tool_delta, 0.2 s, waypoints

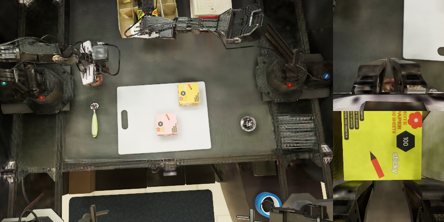R -62 985 533, -2 94 35, 99 -2 11, 39. L -223 912 342, 55 83 6, 11 -1 -99, 4. Camera 1002, 0 98 20, 100 0 0

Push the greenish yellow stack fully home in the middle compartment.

R486500482501501499501 L503500500500500500499
